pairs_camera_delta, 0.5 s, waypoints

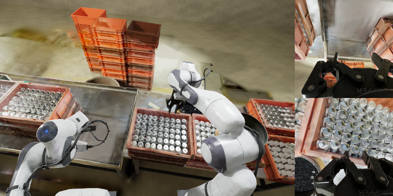R 173 93 993, -17 87 46, -97 -8 -22, 41. L -356 170 829, -4 16 99, -100 -1 -4, 88. Camera 1126, 3 -62 -78

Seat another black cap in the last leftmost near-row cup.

R: position x=+115 y=-69 z=+80 rotation rx=+16.5 ry=-12.1 rz=-8.0 grip=-1
